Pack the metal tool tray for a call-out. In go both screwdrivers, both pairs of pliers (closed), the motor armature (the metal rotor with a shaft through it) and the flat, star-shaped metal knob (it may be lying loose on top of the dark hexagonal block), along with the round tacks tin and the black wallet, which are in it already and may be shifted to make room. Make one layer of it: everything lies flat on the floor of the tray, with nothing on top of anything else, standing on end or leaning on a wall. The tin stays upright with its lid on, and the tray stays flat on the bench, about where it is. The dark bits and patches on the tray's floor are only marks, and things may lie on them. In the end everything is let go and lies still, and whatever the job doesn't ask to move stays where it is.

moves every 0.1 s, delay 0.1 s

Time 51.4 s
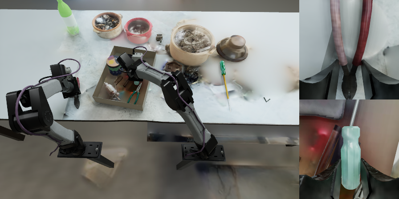C562 R480707395507579560599499490031 L391709369484588545595501532038

R500502499
R500502499
R500502499
R500503499
R500502499
R500502499
R500502499
R500503499
R500502499498499501514
R500502499498499501509
R500502499498499501508
R500503498
R500503498
R500503498
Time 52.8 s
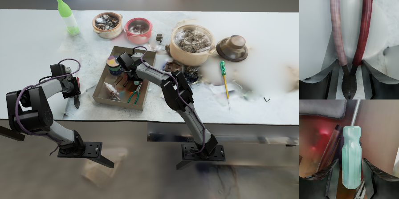C562 R480707395506580560600500490040 L391709369484588545595501532038

R501491498 L499486503502499500490
R501480498 L498471507504500501490
R503458498 L503447510505502501490
R507443496 L509424513506504502490
R509456493497500498500 L507427516508503502490
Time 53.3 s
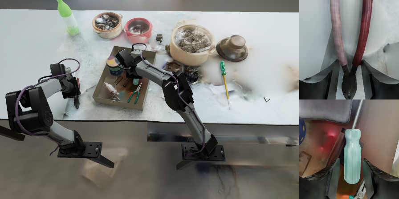C562 R478699397504579562600503491040 L391707368485589542595501531038

R528462491496500496500 L513421517510506502490
R547468489495500494500 L519424509507507501490
R558469492496500495520 L527432506504507501490
R561464495499499498520 L532436507505506502490
R556467497501498500513 L533444507506503503490
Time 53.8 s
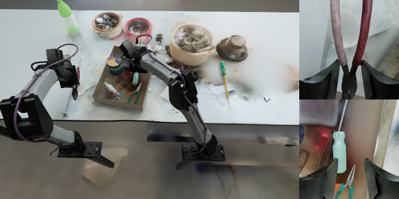C562 R491688397508581559599499487059 L400685374490588547598500521038

R535476498502496501500 L520455503505500503490
R530483499502495501500 L521461505506499503490
R532488500502495501500 L525465508507499502490
R541489498502496501500 L534466512508501502490
R532483501503497502500 L527467513509500501490
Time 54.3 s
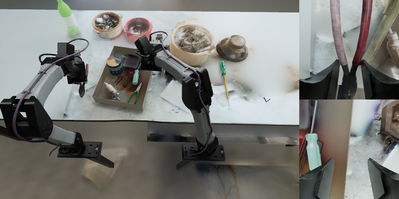C562 R506687396509582557599498488059 L414681374492589546599501514038

R533479503505497502500 L525470514508499501490
R533480503505495502500 L527473515508499502490
R540485498504495502500 L534474517507500502490
R531484499504496502500 L528474515508500501490
R532484501504496502500 L527473515508499500490
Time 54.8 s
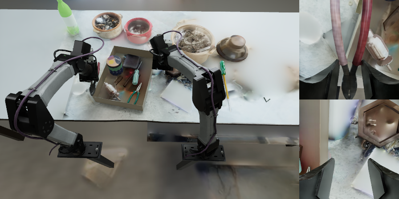C562 R520686397509581557599498487059 L427680375495588546600501508038

R532484502505495502500 L527472515508499500490
R539487499504495501500 L534472519509500501490
R531486499504496501500 L529472516509500500490
R532485500504496501500 L529473515508500500490
R532485500504495501500 L529473516508499500490
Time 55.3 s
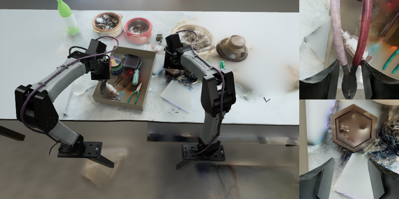C562 R534685399509581558599499485059 L440680377498588547600501503038

R538487498504494501500 L536472519508500500490
R530487498504495501500 L529473515508500499490
R531486499505495501500 L529474513508501499490
R531486499505494501500 L529475514508500500490
R537488498504494501500 L536476517508501500490
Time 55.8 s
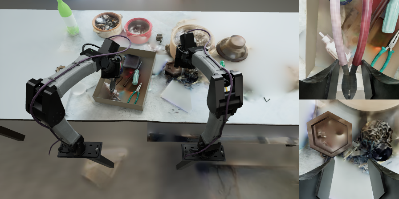C562 R548685400509581558599500486059 L453680380500588547600501498038

R530487499504495501500 L530475515508501499490
R530487499505495500500 L522487512507500499490
R530487498505494500500 L514497512508498499490
R536488498505494500500 L516507515508498499490
R528486498505495500500 L514503515509498499490
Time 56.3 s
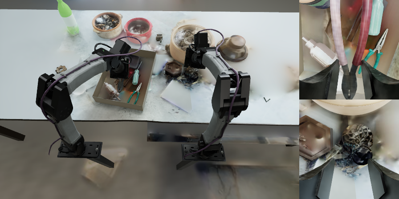C562 R564685401508581558599500486059 L463685381501589546600501494038

R529487498505495500500 L511508515509498498490
R530487498505494500500 L507509516510498498490
R535488499505494501500 L505515518510497497490
R528488499505495500500 L506506518510497498490
R528488500505494500500 L507498519510497497490
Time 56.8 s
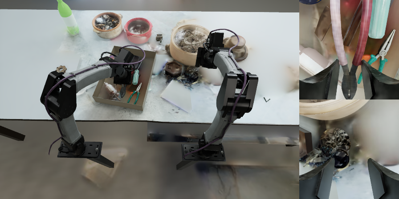C562 R580685400509581559599501483059 L464698380501590544600503493038

R529488502505493500500 L507491521511498497490
R534489504505493500500 L507491520511498497490
R528489505505495500500 L505490518510498498490
R528493506504495499500 L504492516509498498490
R529498505502494500500 L504492516509498499490
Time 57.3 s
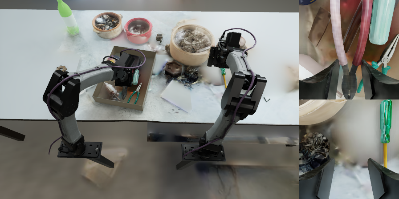C562 R593683400509579561599501484059 L465702381502589546600501494038

R535499506502493500500 L504493516509498499490
R529499503502495500500 L505490516509498499490
R528500500501495500500 L504490516509498499490
R527501501500494501500 L504489516509498499490
R533501503501493501500 L505491516509498499490
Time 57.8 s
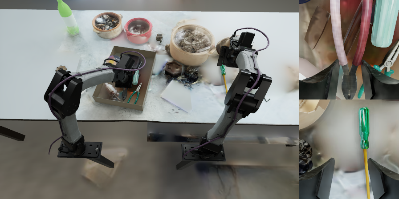C562 R606683402510577563599501484059 L465705381502589546600501494038

R525502500500494501500 L504489516508498499490
R515515498499495501500 L504489516508498499490
R503523501499494501500 L505487516509498499490
R499528505499493501500 L504487516509498499490
R501528506501494501500 L504487515508498499490
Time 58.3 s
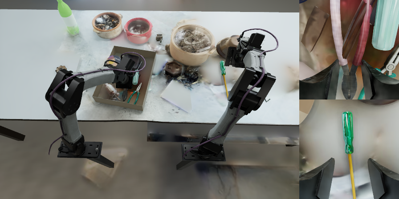C562 R617687403509578562599501485059 L465707381502588547600501494038

R501525505501495501500 L504486515508498499490
R499516503502495501500 L504487515508498499490
R498510501502496501500 L504487515508498499490
R498506499502496500500 L503490512507498499490
R498507497501496501500 L502491510505499499490
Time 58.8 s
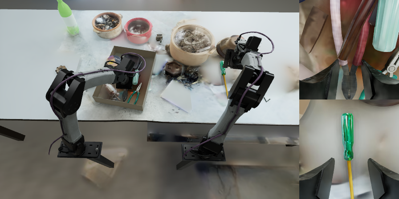C562 R617692405508577563599501486059 L465708381502588547600501494038

R498507497500496501500 L501493508504499500490
R497506497500496501500 L500496505502500500490
R497506497500496501500 L500498504501500500490
R497506497500497501500 L499500502500501500490
R497506497500497501500 L500500501
R497506497500497501500
R497506497500497501500
R497506497500497501500
R498506497500497501500
R498504497
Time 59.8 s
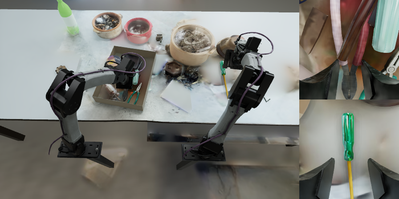C562 R617693405507578563599501488059 L465708381502588547600501494038

hold
hold
hold
hold
hold
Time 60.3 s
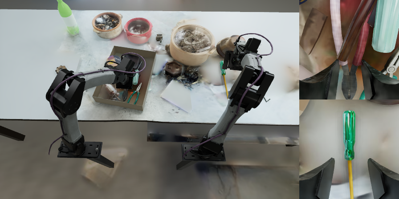C562 R616694405505578563599502489059 L465708382503588548600501493038

hold
R501498500
R501498500
R501498500 L500500501500500500514
L500500501500500500509
R500498501 L500500500500500500508
R499498501
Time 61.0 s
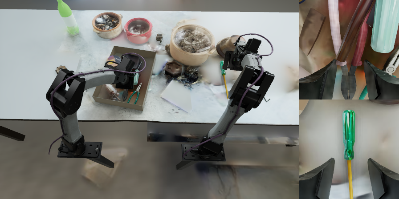C562 R617694404505578563599502490059 L466709382504588547600500492046

hold
R499498501 L498499500
R499499501 L498487500
R498500501 L498476500
L497462500
L497447501
L497436502
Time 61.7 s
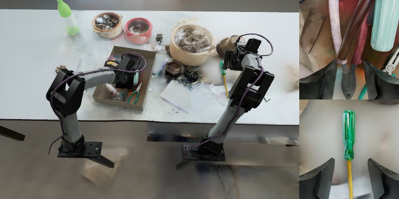C562 R617694404505577563599502490059 L466706382503589546600501492046

L495444500
L484446499
L473450499
L467447502
L462450505501500501540
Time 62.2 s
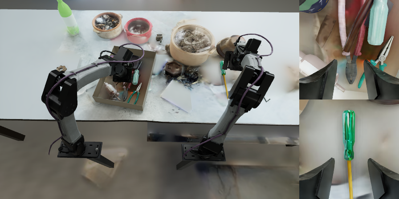C562 R617694404505577563599502490059 L463694384503589546600501493046

L459457505501502500540
L455465504501503500525
L467471501
L469475501501503500500
L468478501501504500500
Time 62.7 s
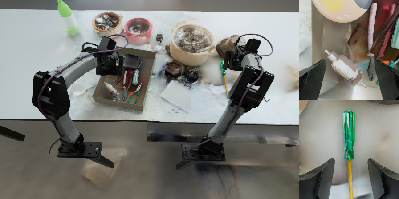C562 R617694404505577563599502490059 L446686389502589546600501494086

L461479503501504500500
L466479502
L467479502502503500500
L468480502503504499500
L463480504503504499500
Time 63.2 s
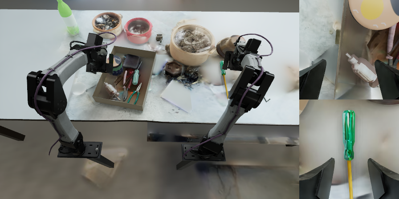C562 R617694404505577563599502490059 L433686393502589545600501492086

L469480503503502499500
L471480504503503500500
L471480506503504499500
L464480509504504499500
L470480509504502499500
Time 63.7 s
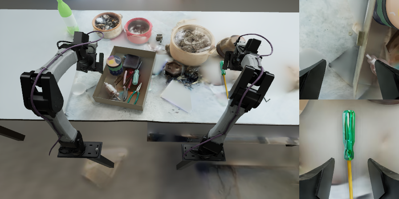C562 R617694404505577563599502490059 L418686395503589545600500492086

L471483510503503500500
L471486511502504500500
L465488513501505500500
L471489508
R501503500500501499500 L471489506500503500500
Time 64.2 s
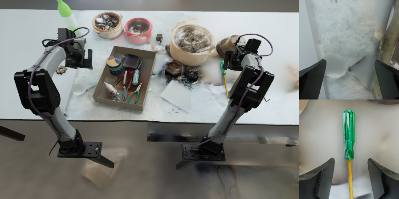C562 R617694404505577563599502490059 L405685400503588547600501492086

R501507500500502499500 L472489506499504499500
R501510501500503498500 L466489509500504499500
R500507502 L471490505
R500511504 L471491502499503499500
R498516505 L472490504498504499500
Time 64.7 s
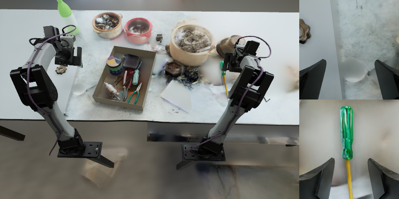C562 R617697404508578563599500487059 L390685404503588548600502491086

R498523504 L465490509499504498500
R498520504 L472491503
R498521504 L473493500498502498500
R498523504 L474492501498503498500
R497528503 L467491507499504498500
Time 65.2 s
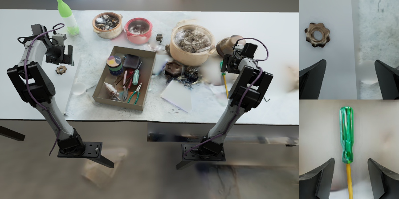C562 R617700404509576565599500487059 L377685409504588548599501490086

R497527502 L474492502498503499500
R497523502 L474495500498503498500
R498519502 L475496501497503498500
R498518502 L472496505498503498500
R497519501 L477497500498502498500
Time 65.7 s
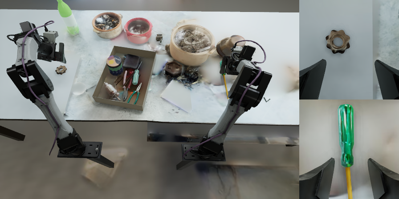C562 R617704405509576565599500487059 L364685414504587549599502488086

R496519500497499502500 L488505495497502497500
R496518499497499502500 L499509496497502497500
R496517500497499502500 L503510500498502497500
R497517500497499502500 L502510502499502497500
R496517499497498502500 L501507503
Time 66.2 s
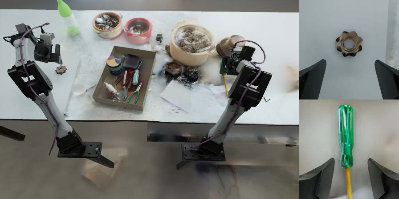C562 R617704405509576565599499487059 L358690415505588547599501488086

R496516500497498502500 L500505504
R496516500498498502500 L498503505
R496516500498498502500 L498502506
R496516500498498502500 L497503506
R496516500497497502500 L497503506
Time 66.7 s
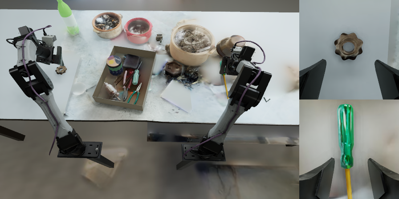C562 R617705405509576565599499487059 L358695416506589545599500487086

R496516499497497503500 L498500504
R496513499498498502500 L498497503
R496508500499498502500 L498495502
R496506501 L499495502
R497506500 L499496502
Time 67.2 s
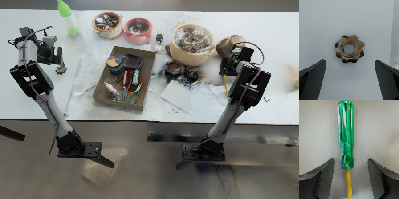C562 R617707405508577564599500487059 L358696416506589546599500487086

R497506500 L499495502
R497506500 L499496501
R497506501 L499495502
R497506501 L499495502
R497506500 L499495501
R497506500 L499495501
R498506500 L499495501
R498506500 L499495501
R496510500 L499496501
R494513500 L499496501
R494513500499498501460 L499496501
R494511500499498501460 L499496501
